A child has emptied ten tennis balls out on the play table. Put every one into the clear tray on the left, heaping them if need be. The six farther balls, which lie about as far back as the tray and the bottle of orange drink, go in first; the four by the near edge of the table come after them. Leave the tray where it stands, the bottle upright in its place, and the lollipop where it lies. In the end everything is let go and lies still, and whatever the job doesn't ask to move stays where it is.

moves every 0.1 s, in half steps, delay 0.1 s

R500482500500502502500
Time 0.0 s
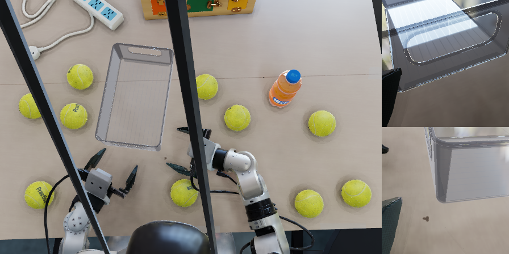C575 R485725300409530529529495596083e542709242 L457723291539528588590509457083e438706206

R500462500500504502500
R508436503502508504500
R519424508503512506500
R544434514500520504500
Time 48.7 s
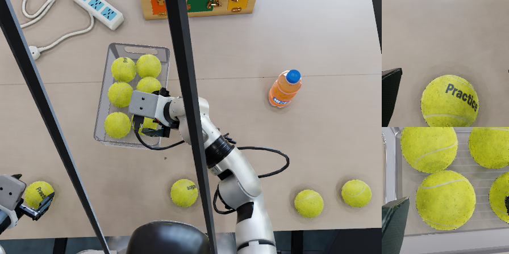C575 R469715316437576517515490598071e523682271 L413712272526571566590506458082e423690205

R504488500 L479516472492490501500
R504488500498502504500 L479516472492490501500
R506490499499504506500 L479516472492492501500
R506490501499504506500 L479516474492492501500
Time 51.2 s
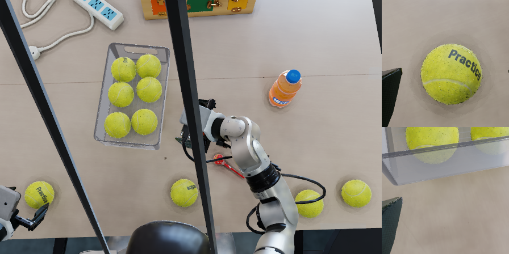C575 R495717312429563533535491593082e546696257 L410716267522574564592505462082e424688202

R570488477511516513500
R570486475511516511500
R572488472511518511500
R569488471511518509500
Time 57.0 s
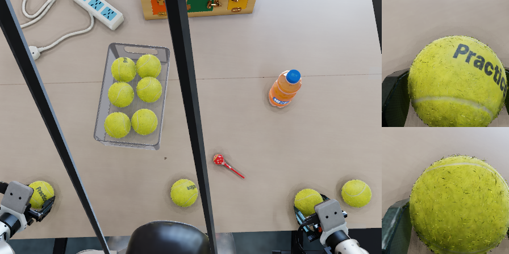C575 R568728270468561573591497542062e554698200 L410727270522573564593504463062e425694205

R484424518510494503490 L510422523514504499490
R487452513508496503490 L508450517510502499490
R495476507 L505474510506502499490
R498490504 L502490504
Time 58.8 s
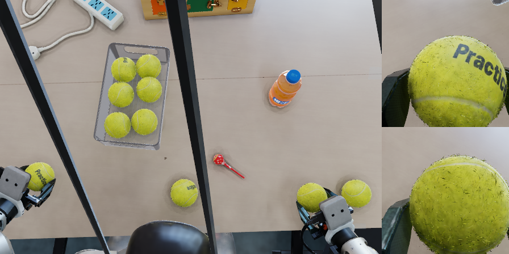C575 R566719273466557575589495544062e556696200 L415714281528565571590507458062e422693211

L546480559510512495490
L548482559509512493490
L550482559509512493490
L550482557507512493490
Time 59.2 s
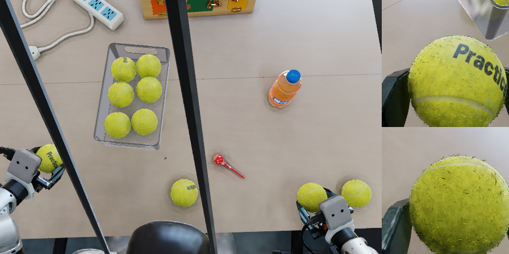C575 R566719273466557575589495544062e556696200 L425709293536557574587508451062e419695220

R498500502 L552482555508512495490
R494500505 L554482555506512495490
R493500507500498500490 L552482553505512493490
R470498521502492504490 L556486552503512494490
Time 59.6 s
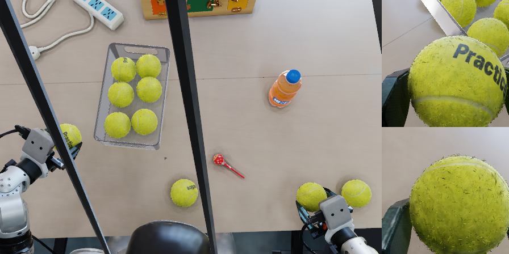C575 R565718273465557575589495545062e556697201 L433705302543552574583509445062e418696229

R449496535505488508490 L560492552503512494490
R436494541507486509490 L562494550504512496490
R432496541505484510490 L563502548502512498490
R428496542505484510490 L565506547500512498490
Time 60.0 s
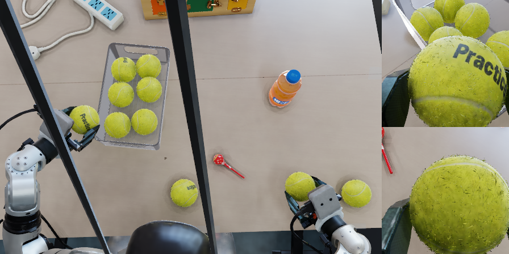C575 R556716280457552574585496552062e557699205 L443702312550547572579508440062e419697239

R428496540505484512490 L565510547498510498490
R426496538505484510490 L565520545496508498490
R424498538503482512490 L567528543496508500490
R423500536503482510490 L565530543496506502490
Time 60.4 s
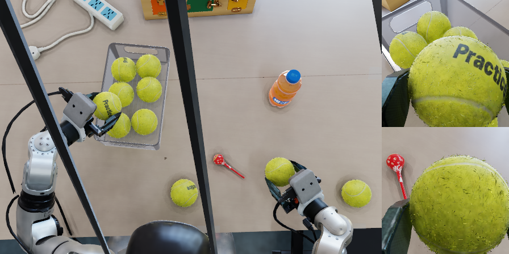C575 R543715288447546571580498560062e557702212 L455704320556547568575505435062e423698248

R421500532503482510490 L552538537
R419500531503482510490 L542548532
R421498530503482508490 L535552526500502504490
R421498530501482506490 L526538521
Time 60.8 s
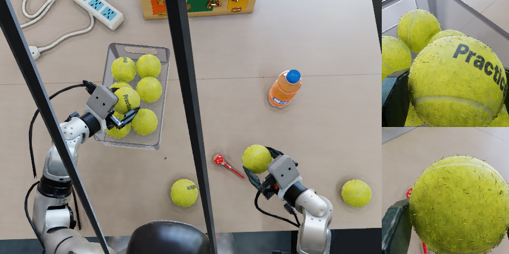C575 R530713294437541566573501568062e556705220 L463713325557549566575503434062e428701253

R419500529501484506490 L518530516
R418500527501484506490 L511516511
R418498525501484506490 L509508507
R418496523500482504490 L509500505502502502514
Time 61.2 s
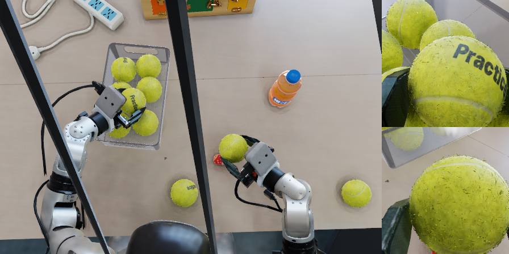C575 R516711300430537561566502575062e553707229 L464718326556549566575504433062e430702254

R416496521500482504490 L509496505502502502509
R416494521500484504490 L504472502504504500505
R414492519500484504490 L502446498508504499500
R416490519500484502490 L498430496510506499500
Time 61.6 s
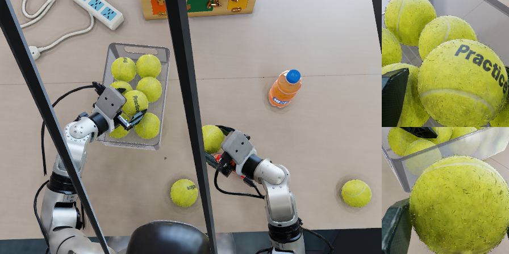C575 R502709303423534554558503581062e548707237 L463717325556550566574504433071e429702253

R421492516500486500490 L487420493510506497512
R425492514500486500490 L477420488510506497512
R439494508500490498490 L477430490508504497507
R433490509500488498490 L468436487508502497500
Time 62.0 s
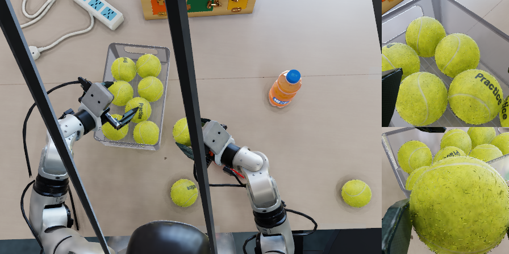C575 R491707306419533548552504585062e543707245 L458705324558546567573507432082e425698253

R422486508502488498490 L456442486506500497500
R413484511502486498490 L448440485508500499500
R412490507500488496490 L452446485506500497500
R410492507497488494490 L452452487
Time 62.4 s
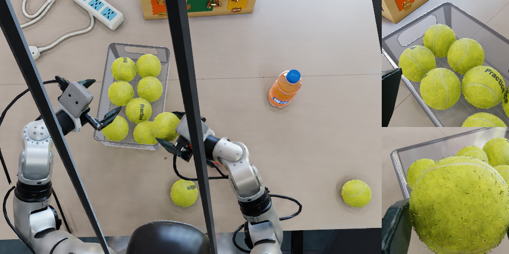C575 R478705308416534543547504588062e536705252 L449696321558545568574508433082e421693251

R412494505497490494490 L455454489504498498500
R414512505497492492490 L471468495
R418530505497492492490 L490482499
R436526503501494494490 L500490502
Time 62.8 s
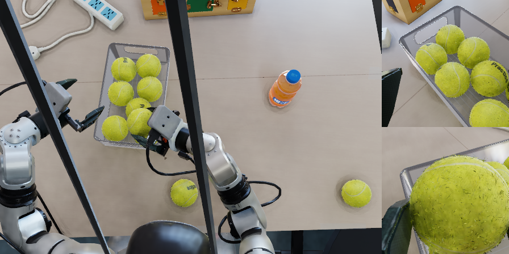C575 R464707310415538538543507590062e528703257 L444691319557543570574508434082e418690249

R456532503504496496490 L500494502
R468538499506496495490 L502494502
R474528497506496497490 L502494502
R477514496506494497490 L502494502
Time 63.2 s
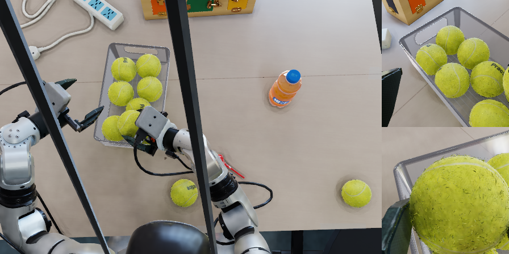C575 R461715311416540538544507590062e525703257 L444691319558543570574508434082e418690249

R479498494506494499514 L502496502
R481492494506494499509
R481488492506494499506
R481490492506494499500
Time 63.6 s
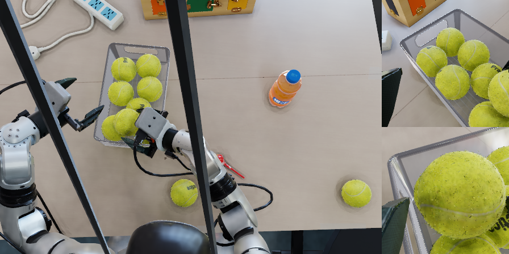C575 R461716311416540538544507590071e524703256 L444690319558543570574508434082e418690249

R481490492506494499500
R481490492506494499500
R491472493506496501500
R499460494506498503500
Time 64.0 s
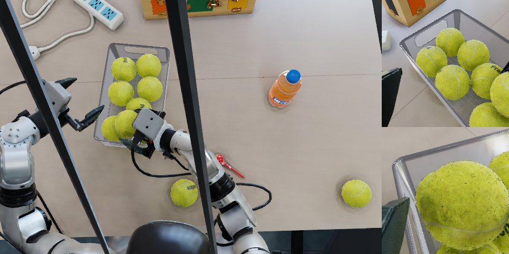C575 R459714310416539537542505591071e524703257 L444691319558543570574508434082e418690249

R504460496505500506500
R510466499503502506500
R512472499
R512474499502500504500
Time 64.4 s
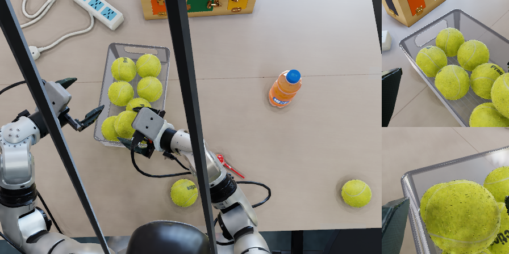C575 R460708310415536538542503591071e525703257 L444691319558543570574508434082e418690249

R512480499
R510480499502500504500
R510480499
R508480497502500504500
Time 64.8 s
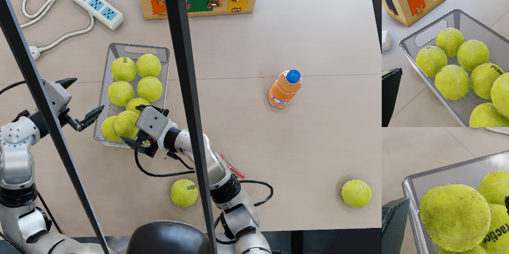C575 R462705310415534539542503591071e526702257 L444691319558543570574508434082e418690249

R510484499
R506488499
R504494500
R500496500
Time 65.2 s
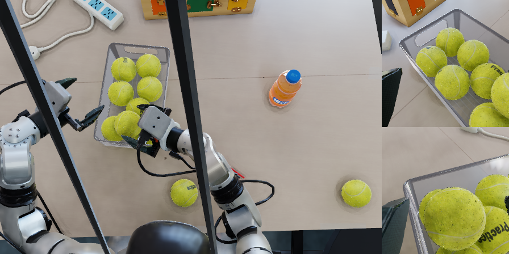C575 R463704309414534539542502590071e526702257 L444691319558543570574508434082e418690249

hold
hold
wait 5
R530508499500506502500
R558516500500510502500
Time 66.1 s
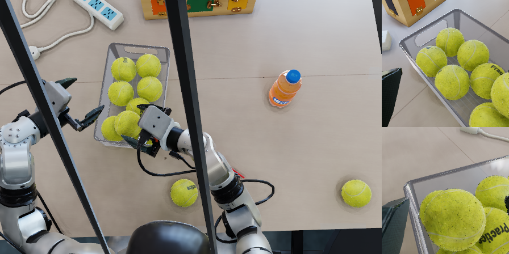C575 R466705310415534541544503590071e528703256 L444691319558543570574508434082e418690249

R552512501502510502500
R552508499502508504512
R562512498502510504512
R576516498502514504506
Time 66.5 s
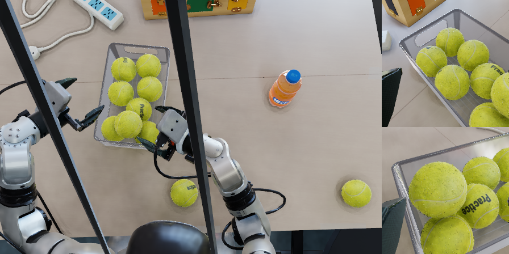C575 R477708309418533547551504586082e535706250 L444691319558543570574508434082e418690249

R576510494502514504500
R576508494502514502500
R576508494502516502500
R578510492502516502500
